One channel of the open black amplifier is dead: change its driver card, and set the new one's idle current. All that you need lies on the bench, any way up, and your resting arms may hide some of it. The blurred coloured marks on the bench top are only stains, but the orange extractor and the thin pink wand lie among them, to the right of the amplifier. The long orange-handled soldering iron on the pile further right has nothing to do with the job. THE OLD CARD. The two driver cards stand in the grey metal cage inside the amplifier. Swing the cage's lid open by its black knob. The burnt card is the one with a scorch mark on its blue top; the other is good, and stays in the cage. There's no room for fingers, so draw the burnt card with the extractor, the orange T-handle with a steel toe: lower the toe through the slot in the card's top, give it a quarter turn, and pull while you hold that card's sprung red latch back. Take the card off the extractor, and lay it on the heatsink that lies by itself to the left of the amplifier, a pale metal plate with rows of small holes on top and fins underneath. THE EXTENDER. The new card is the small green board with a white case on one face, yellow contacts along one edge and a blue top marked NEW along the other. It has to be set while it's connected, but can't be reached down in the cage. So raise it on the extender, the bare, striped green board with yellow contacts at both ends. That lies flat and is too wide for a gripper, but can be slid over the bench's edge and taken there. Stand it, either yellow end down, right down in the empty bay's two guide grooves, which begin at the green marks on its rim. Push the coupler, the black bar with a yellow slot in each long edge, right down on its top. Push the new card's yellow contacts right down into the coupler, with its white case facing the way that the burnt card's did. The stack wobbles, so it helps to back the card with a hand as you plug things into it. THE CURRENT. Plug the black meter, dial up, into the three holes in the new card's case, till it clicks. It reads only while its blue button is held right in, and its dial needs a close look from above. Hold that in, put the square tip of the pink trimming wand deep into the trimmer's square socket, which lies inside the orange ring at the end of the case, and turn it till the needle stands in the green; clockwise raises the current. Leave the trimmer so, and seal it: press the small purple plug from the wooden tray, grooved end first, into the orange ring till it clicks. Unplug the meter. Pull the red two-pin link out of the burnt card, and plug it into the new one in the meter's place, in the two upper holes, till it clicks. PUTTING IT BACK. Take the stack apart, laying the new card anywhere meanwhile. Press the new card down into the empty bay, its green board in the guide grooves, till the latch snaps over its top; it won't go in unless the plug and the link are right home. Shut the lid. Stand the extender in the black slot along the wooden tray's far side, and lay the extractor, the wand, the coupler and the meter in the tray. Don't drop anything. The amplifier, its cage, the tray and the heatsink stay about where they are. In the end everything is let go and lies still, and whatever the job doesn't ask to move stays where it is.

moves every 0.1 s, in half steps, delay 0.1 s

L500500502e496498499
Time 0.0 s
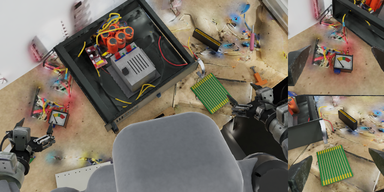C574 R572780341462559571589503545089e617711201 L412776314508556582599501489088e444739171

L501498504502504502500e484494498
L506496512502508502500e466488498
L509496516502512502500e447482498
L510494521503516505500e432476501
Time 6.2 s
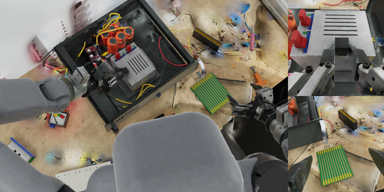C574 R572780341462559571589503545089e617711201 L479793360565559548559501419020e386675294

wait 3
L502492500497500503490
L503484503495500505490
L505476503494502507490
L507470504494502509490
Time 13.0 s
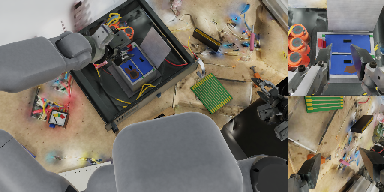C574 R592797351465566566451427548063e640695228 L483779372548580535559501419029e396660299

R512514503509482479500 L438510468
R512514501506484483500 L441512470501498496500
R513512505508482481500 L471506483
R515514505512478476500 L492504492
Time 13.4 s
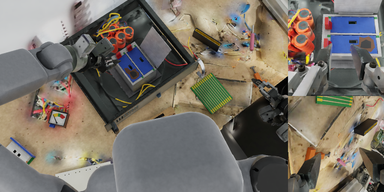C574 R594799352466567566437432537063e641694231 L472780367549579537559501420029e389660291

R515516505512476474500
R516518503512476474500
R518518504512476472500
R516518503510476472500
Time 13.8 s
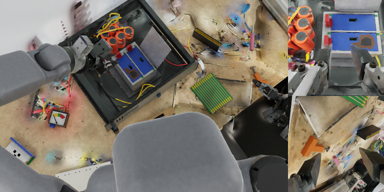C574 R597801354467567567420443518063e642693236 L471781367550578537560501420029e388660290

R516518503510476474500
R515518505512476474500
R518518504512476474500
R514518503510476474500
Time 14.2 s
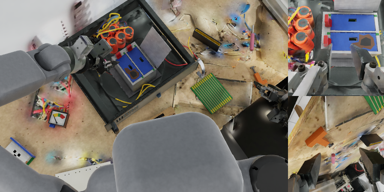C574 R600804355469567567409460498063e644691241 L471781367550578537559500420029e388660290

R516518503510476474500
R516518503512476474500
R512514501505486485500
R509512498505488487500
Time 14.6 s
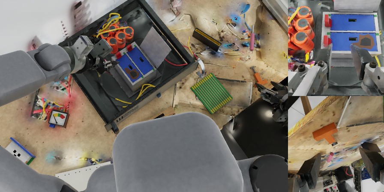C574 R603807357470567568405477480063e645689246 L471781367550578537559500419029e388660290

R510510500508486483500
R512512501506486483500
R506510499502492490500
R506508501504492491500
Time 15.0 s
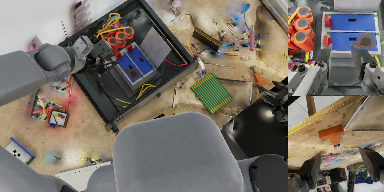C574 R605808357470567568405488471063e646689248 L471781367550578537559500419029e388660290

R508508502507488487500
R512512501505486485500
R510510500505490487500
R506506499502496492500
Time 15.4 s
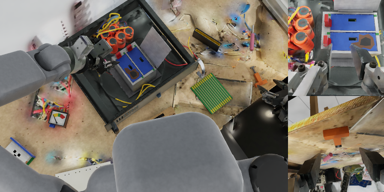C574 R606809358471566569407498463063e646688250 L471781367550578537559500419029e388660290

R501504496
hold
hold
hold
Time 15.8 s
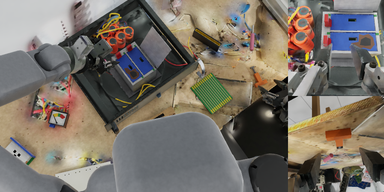C574 R607810357472567569408500462063e646688252 L471781367550578537559500419029e388660290

hold
R496516507
R493530513500498500500
R494524509
R498522508
R498522510
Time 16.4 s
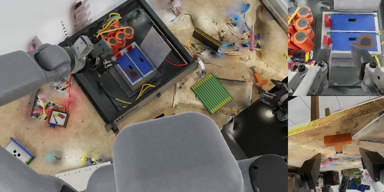C574 R605814359471567568408500461063e647689258 L471781367550578537559500419029e388660290

R496522509
R499512506
R501510504
R501510506
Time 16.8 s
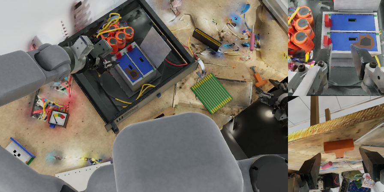C574 R605817360471567568408500461063e647689265 L471781367550578537559500419029e388660290

R499514506
R499514506
R499514506
R499510506
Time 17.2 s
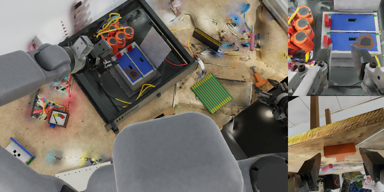C574 R604820361471567568408500461063e646689270 L471781367550578537559500419029e388660290

R500506502
hold
hold
R503498503
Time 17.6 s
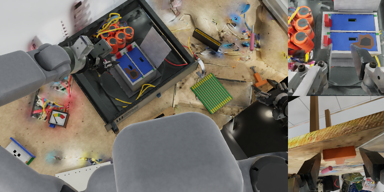C574 R604821362471567568408500461063e646689274 L471781367550578537559500419029e388660290

R503498503
hold
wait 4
R500500500500498500460
R500500500500498500460
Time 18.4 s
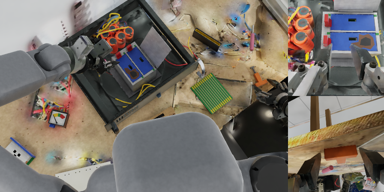C574 R604821362471567568408500461059e646689273 L471781367550578537559500419029e388660290

R500500500500500500460
R500500500500500500460
R500500500500500500460
R500500500500500500460
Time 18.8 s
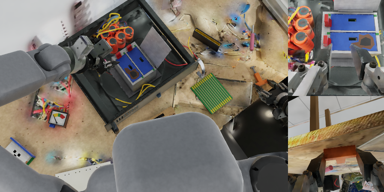C574 R604821362470567568408500460048e646689273 L471781367550578537559500419029e388660290

hold
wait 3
R496470499 L494504507500500500488
R494442499498502502490 L490510516500500500488
R497444505501506504490 L490510516500500500490
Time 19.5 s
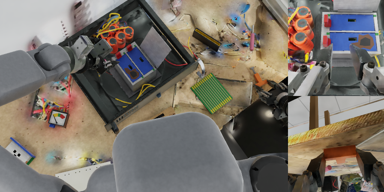C574 R604818361470569567409500460048e646689267 L471781367550578537559500419023e388661290

R475450501495508505490 L491510514
R454456484484510509490 L490510516
R441444487485512511490 L488512518
R443444487486512509490 L488510518
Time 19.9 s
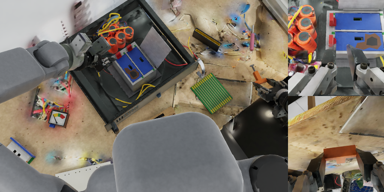C574 R599809359472572563406493466048e646689253 L470783370550578536559500419017e389662292

R440446485483512511490 L490510518
R439448486483512511490 L490510518
R439448486483512511490 L493506513
R437446488483512511490 L496502507
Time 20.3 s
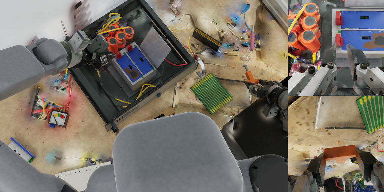C574 R589800355473579555404483478048e645689247 L468785372550578536559500419017e390663294

R439446490486510509490
R438448492486510509490
R436450492484512509490
R440454495484510509490
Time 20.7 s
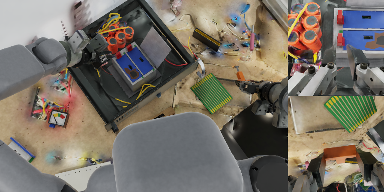C574 R578791352473584547404474491048e645691247 L468785373550578537559500419017e390663294

R437456496484510509490
R437458498482512508490
R440462501486508507490
R440464503486510507490
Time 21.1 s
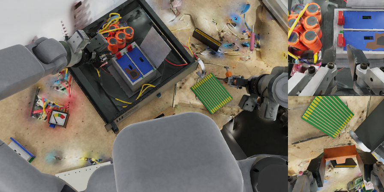C574 R566783350471588537406467504048e646692256 L468785373550578537559500419017e390663294

R436466500482514508490
R442470503486508507490
R443472506484510507490
R438472503480514508490
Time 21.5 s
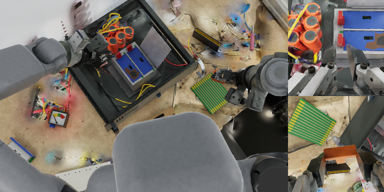C574 R555778349468590528409462518048e646690270 L468785373550578537559500419017e390663294

R447474509487510505490
R449478509484510507490
R439476505478514507490
R451478509485510505490
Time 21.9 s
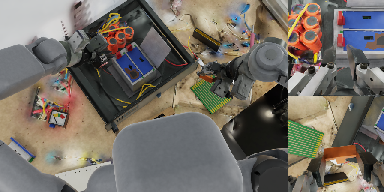C574 R543773349465592518414461533048e644687285 L468785373550578537559500419017e390663294

R447478509484510507490
R439478505480516508490
R449480507485512505490
R450480505484510507490
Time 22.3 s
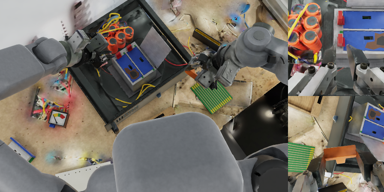C574 R532768350461592510420461546048e639683298 L468785373550578537559500419017e390663294

R439478505480514508490
R449480507484512507490
R447482509482510506490
R437484508476514507490
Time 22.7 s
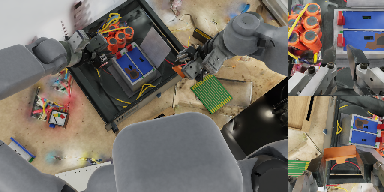C574 R521764351456590501427464558048e633680308 L468785373550578537559500419017e390663294

R446488511483510504490
R448494513481510504490e462502551
R437496515474512506490e452506559
R447500515481508504490
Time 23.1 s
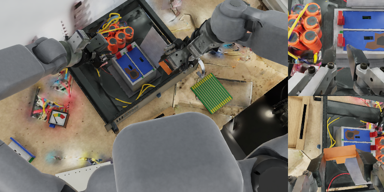C574 R509761352452587491434471569048e626678318 L468785373550578537559500419017e390663294

R450508522479506501490
R441512526472506504490
R449514526477504503490
R451520528477504501490
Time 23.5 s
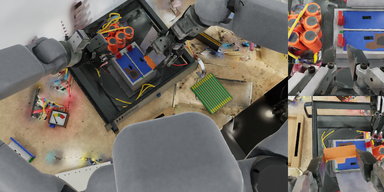C574 R498761357448583479438481576048e615679329 L468785373550578537559500419017e390663294

R444520531473502500490
R448522529475502501490
R457528527481504502490
R465534521484502500490
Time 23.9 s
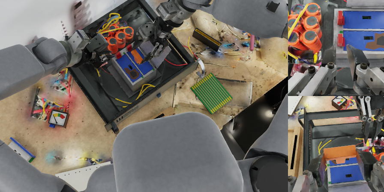C574 R488764362447578467440493580048e602683339 L468785373550578537559500419017e390663294

R470534514484500500490
R475526511488502499490
R488526506494502499490
R496524499
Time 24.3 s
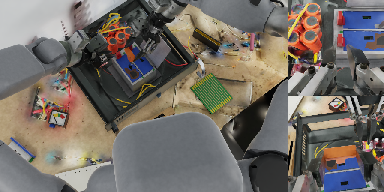C574 R483770365446575461441499581048e594687343 L468785373550578537559500419017e390663294

R499522496
R499520496
R499520496
R501518496
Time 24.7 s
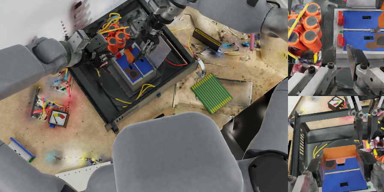C574 R482773366446574461441500581048e593689343 L468785373550578537559500419017e390663294

R501518496e493496503
R501518496e491494504
R500512498
R500506498
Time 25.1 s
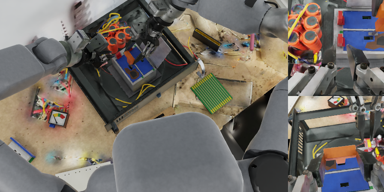C574 R482776365446574461441500581048e592689344 L468785373550578537559500419017e390663294

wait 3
R498506498
R496510499
R496512499
R498516498500498498490
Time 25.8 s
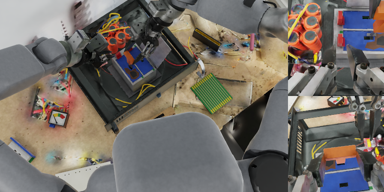C574 R482777366446574461441500581048e591689344 L468785373550578537559500419017e390663294

R500518498
R500514498
R502516498
R500516498
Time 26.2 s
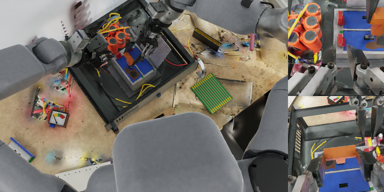C574 R482779366447575461440500580048e590690344 L468785373550578537559500419017e390663294

R500516498e493494503
R500514498e491492502
R502514500
R502510500
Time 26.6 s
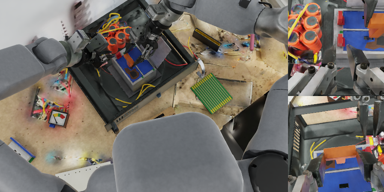C574 R482782365447575460440500580048e589689345 L468785373550578537559500419017e390663294

R500508498
R500506498
R500504498
R500504498
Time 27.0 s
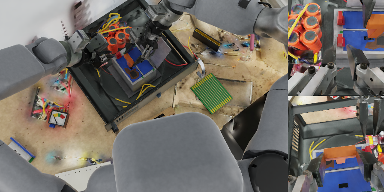C574 R482782366447575461441500580048e589690345 L468785373550578537559500419017e390663294

R500504498
R500504498
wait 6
R500500498500516500490
R500500500500532500490
R505496497500538502490
R503494497500538502490
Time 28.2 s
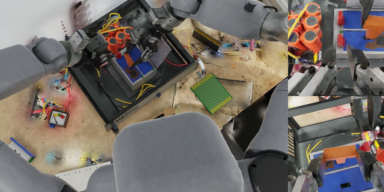C574 R481783366442575469453500588048e594690343 L468785373550578537559500419017e390663294

R501494496500538500490
R501494496500538500490
R501494496500538502490 L507512506
R501496496500540502490e538496476 L514522511
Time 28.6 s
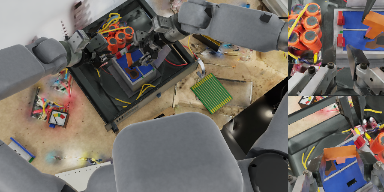C574 R482783367435575487480500598048e604690337 L468785373550578537559500419017e390664294

R501496494500540500490e531494480 L516526512
R503496495500536500490 L514522511
R501494494500536500490 L512520511
R501498494500534500490 L510516508
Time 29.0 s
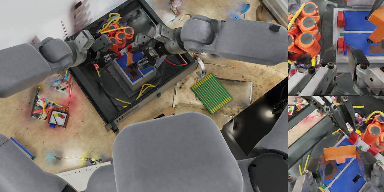C574 R482783367434575506509500600048e610690334 L471790375550578537559500419017e392667298

R499498494500522500490e502486498 L506512508
R501498494500524502490e497480503 L500506508
R502496500500532500490 L496500509
R499498494500536498490 L493498511
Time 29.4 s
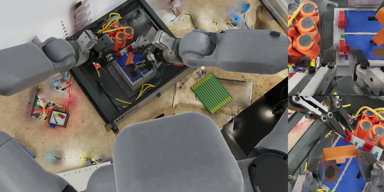C574 R482783367436575520530500595048e611690333 L472792377550578537559500419017e393668300

R499500494500538498490 L494500509
R499500494500536500490e476500517 L493500511
R499500494500536500490e466494523 L491500512
R499498496500536498490 L492498510
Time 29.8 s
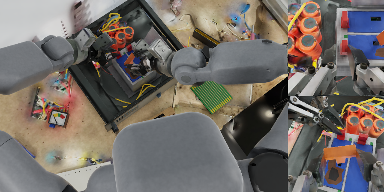C574 R482783367445575537556501583048e608692335 L471792378550578536558500419017e394669300

R497498495500536500490 L494498507
R497498495500538500490 L497498505
R497498495500538500490e437502533 L497498505
R497498495500520500490e456490523 L496498507
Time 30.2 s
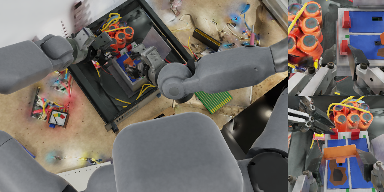C574 R483783367458575551577501563048e600695340 L471792378551578536558500419017e394669300

R495498497 L496498507
L497498505
L497498505
L497498505
L497498505
L497498505
L497498505
L497498505
L497498505
L497498503
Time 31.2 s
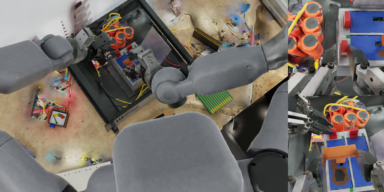C574 R482783367461575553580500560048e595694342 L471792378550578536559500419017e394669301

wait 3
R500496498 L500500500
R500492498500498500490
R500484498
R500480500e500468502
R500476502e497466503
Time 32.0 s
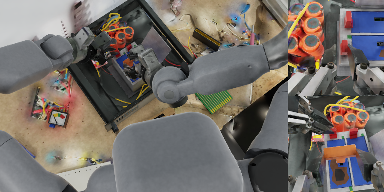C574 R482781366460575553580500560048e596692342 L470792379550578537559500419017e394669301

R498476502
R498460500
R500444502
R498432502 L481470485
